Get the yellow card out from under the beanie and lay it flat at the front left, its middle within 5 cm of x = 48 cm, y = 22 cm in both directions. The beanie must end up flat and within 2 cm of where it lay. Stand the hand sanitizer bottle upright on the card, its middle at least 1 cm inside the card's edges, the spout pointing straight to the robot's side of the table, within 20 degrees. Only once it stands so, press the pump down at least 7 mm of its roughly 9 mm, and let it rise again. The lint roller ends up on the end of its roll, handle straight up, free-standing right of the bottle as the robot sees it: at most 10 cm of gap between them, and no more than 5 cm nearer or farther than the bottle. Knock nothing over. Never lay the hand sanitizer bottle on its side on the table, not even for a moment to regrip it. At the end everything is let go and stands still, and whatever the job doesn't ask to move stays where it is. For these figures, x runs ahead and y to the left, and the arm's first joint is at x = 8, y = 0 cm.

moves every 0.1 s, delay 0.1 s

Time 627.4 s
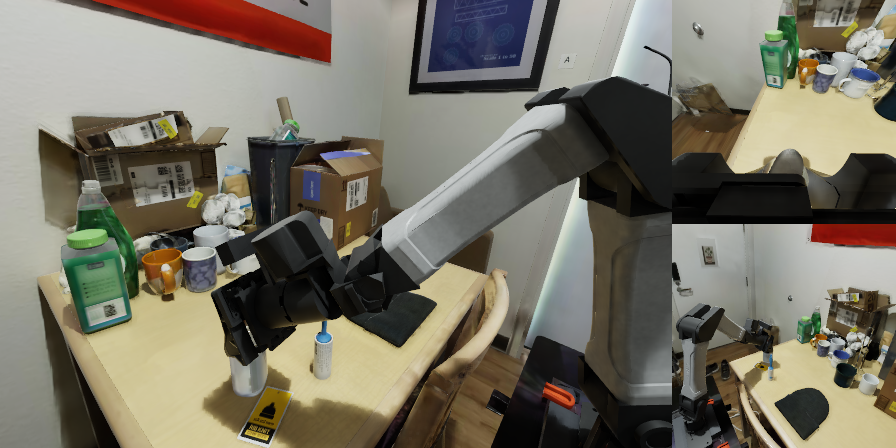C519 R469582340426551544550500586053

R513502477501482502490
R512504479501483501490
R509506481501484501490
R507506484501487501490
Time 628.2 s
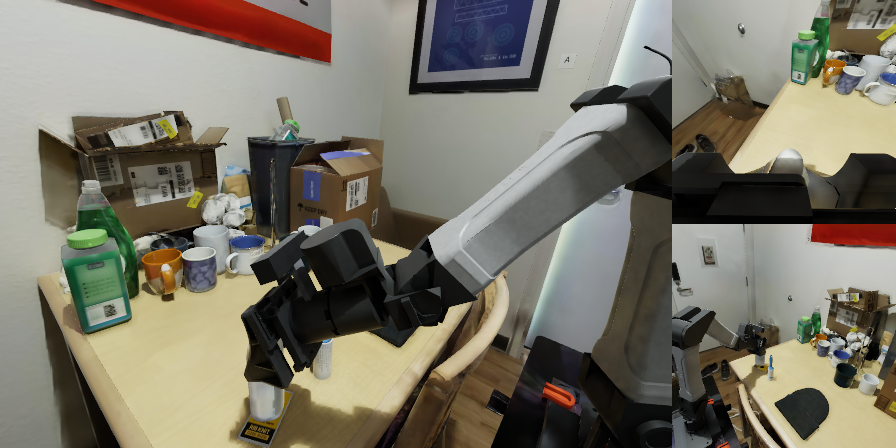C519 R477583331417549525529501596053

R498516496501495500490
R497513497501496500490
R497517497501497499490
R499522497501497498490
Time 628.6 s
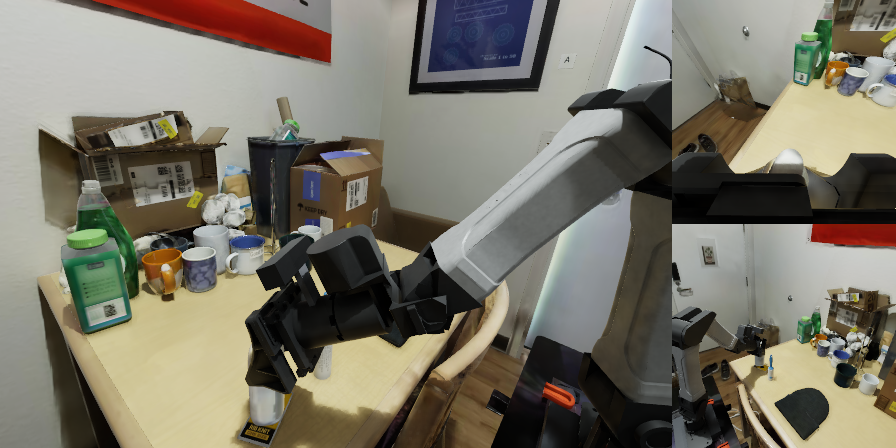C519 R477583330415547524528501596053

R500527497500497497490
R501529497500497496490
R502528497500497495490
R502525497500497495490
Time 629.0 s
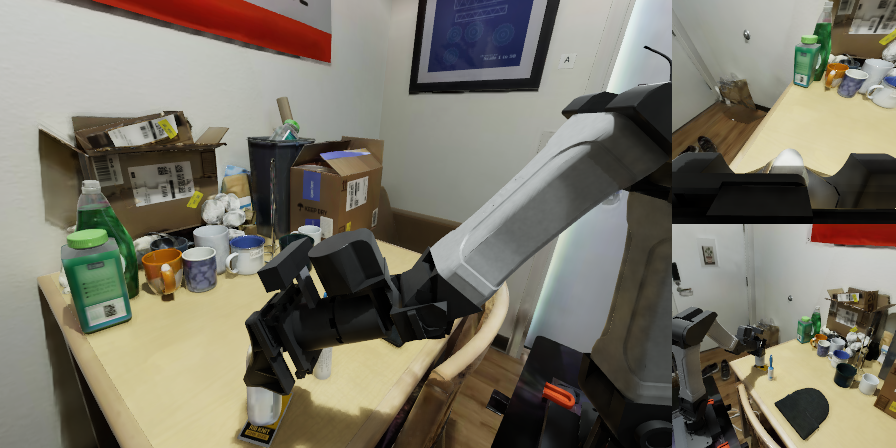C519 R477584330414545524528501596053

R501523497500497496490
R501522497500497496490
R501523497500497495490
R503521497500498495490
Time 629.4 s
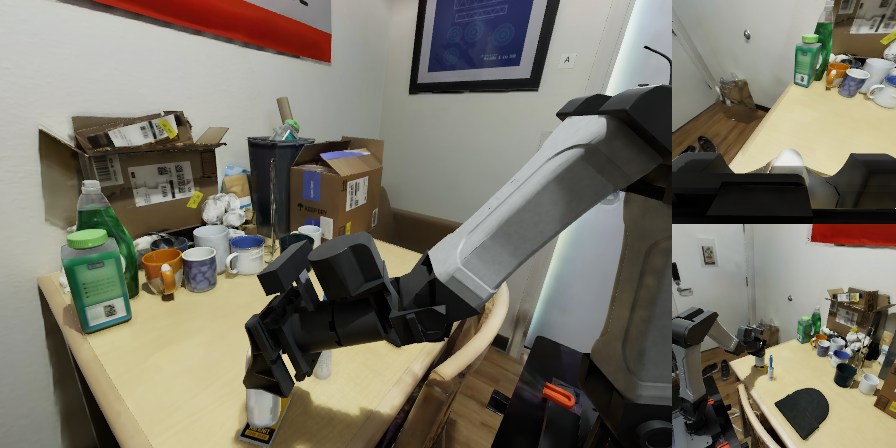C519 R476585330414546524527501596053

R503515498500498496490
R501506499
R501505499
R502505499
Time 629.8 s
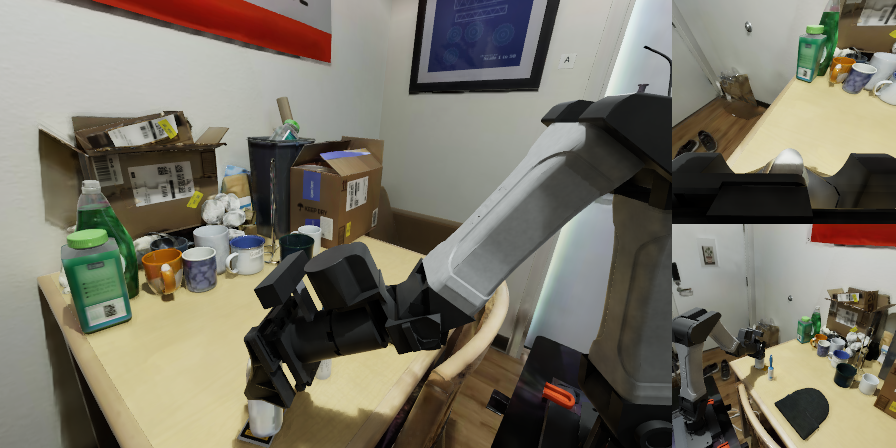C519 R477588330415547522525500597053

R502505499
R502505500
R502505500
R502505499
R502505499
R502504500
R502504500
R502504499
R502504500500500498521
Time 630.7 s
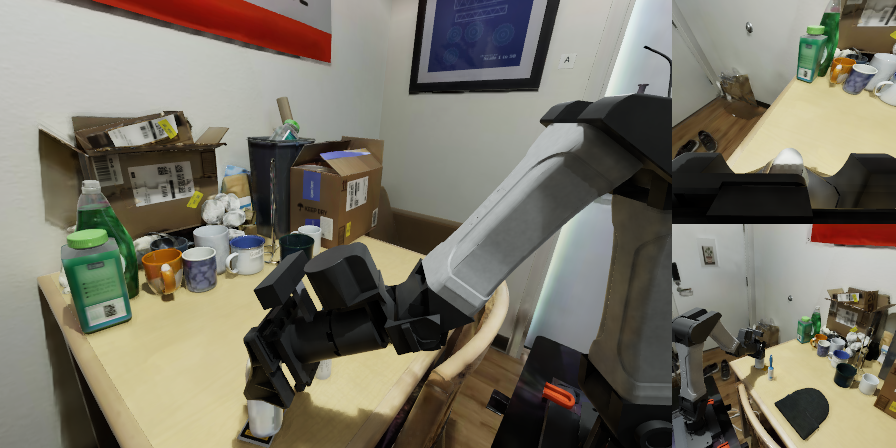C519 R477588330415547522525500597053

R502504500500500498522
R502504499500500498521
hold
R501497500
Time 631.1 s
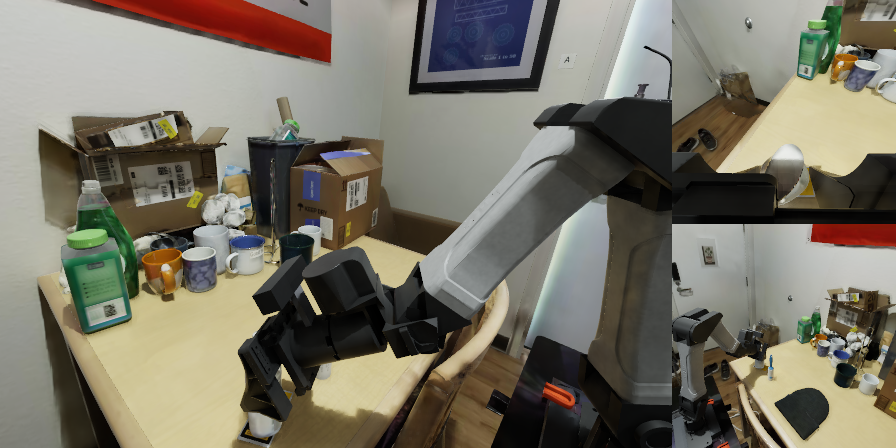C519 R477590330415549522525500597075

R501497500
R501496500
R500482500500501500500
R500467500499501499500
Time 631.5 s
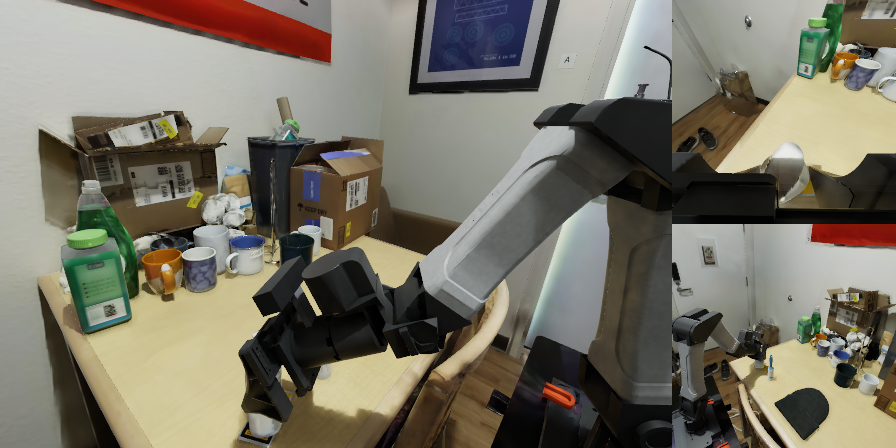C519 R478591329416550522525500597074

R498456501498501495500
R493447502497501493500
R495450501496501486500
R504461500494501478500
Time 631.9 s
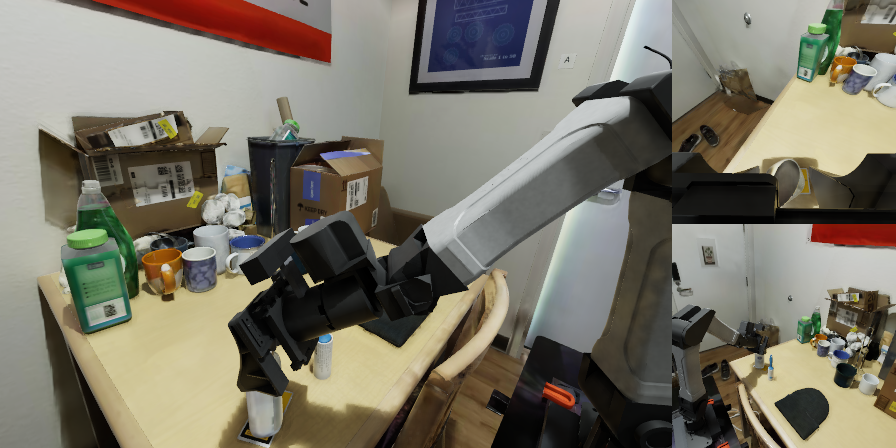C519 R475579330419554521525499597074

R512472498492501473500
R517481498491501471500
R520496498492501471500
R523507497492501472500
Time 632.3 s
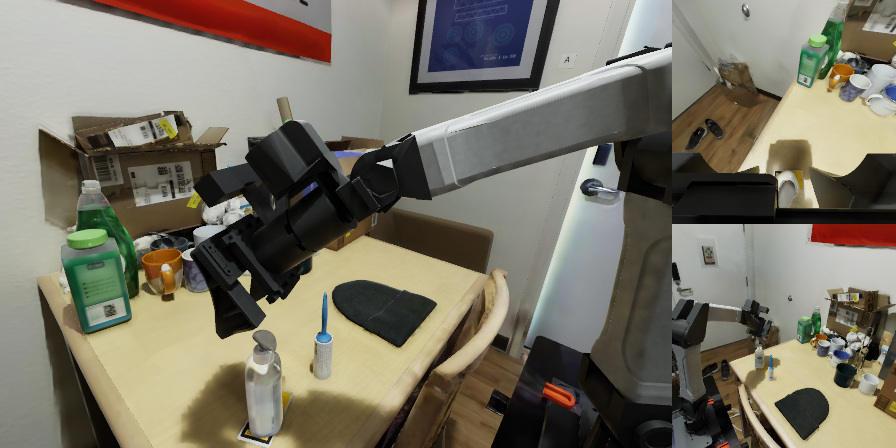C519 R471562330427566519524499597074

R523511497493501477500
R519508497494501483500
R513506499496502489460
R507503500497502494460
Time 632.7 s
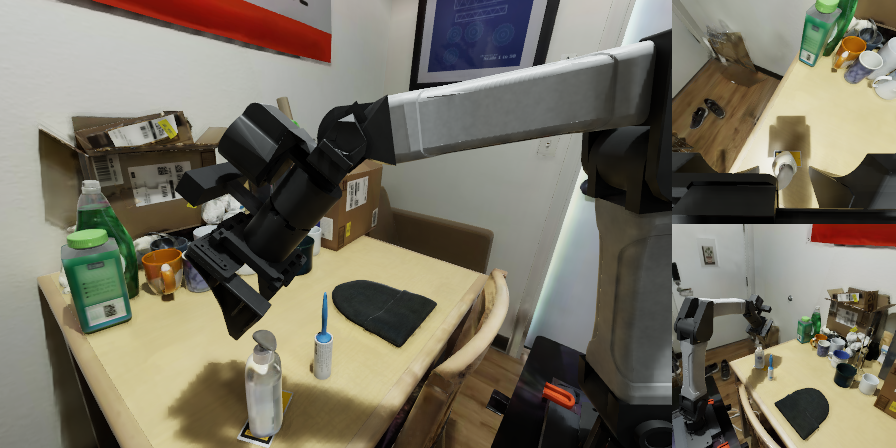C519 R476563329442580515523499597067

R502502501498502497460
R499501501498502499462
R496500502499502500483
R494499502
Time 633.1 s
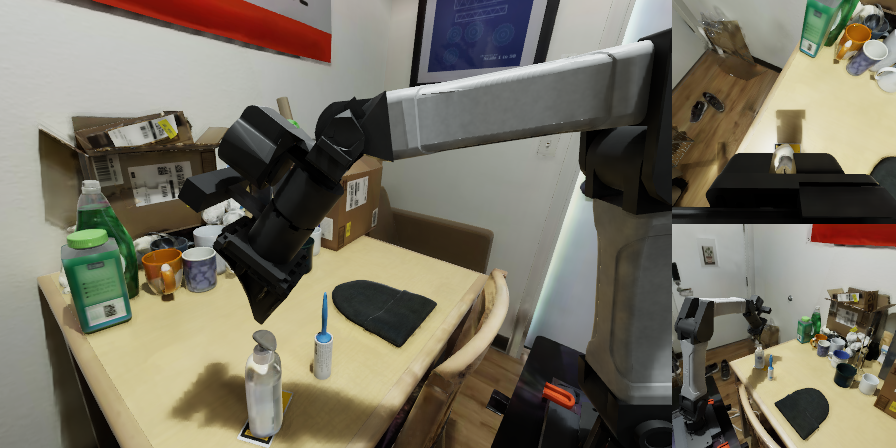C519 R479563329446583514523499597001

R495499502
R497500502
hold
hold
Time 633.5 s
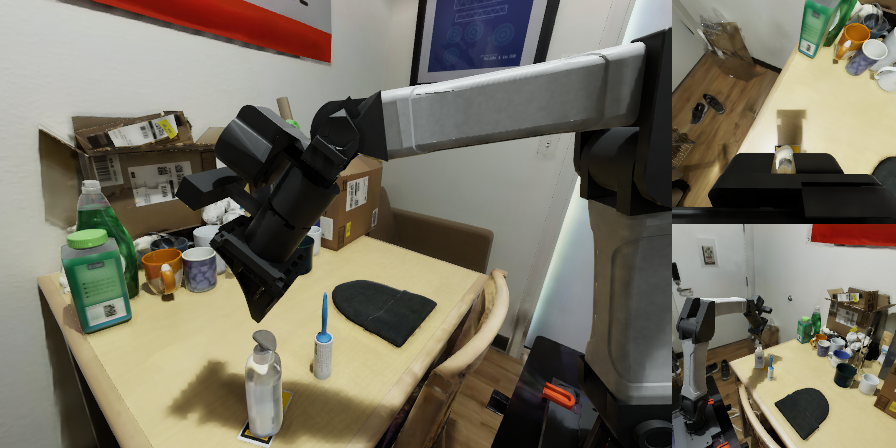C519 R478563329446583514525499597000

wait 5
R500505500
R501512499
R503517499
R505521499
R506517498
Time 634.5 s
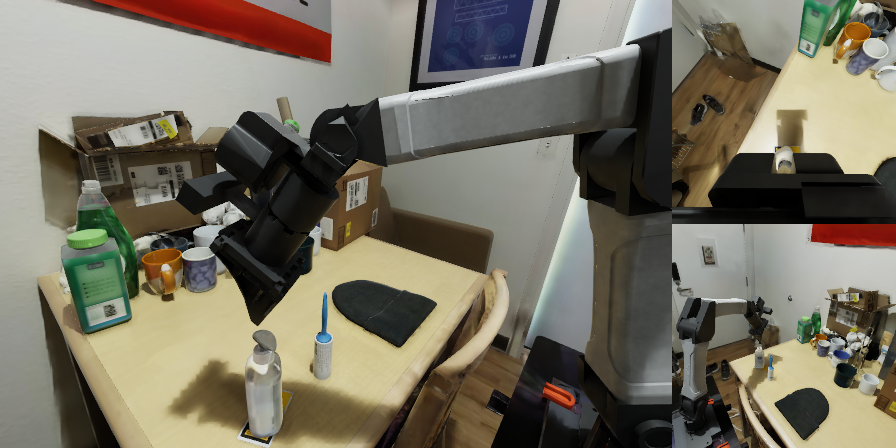C519 R478566330446583514525500597000

R504511499
R503508499
R506511498
R511513497
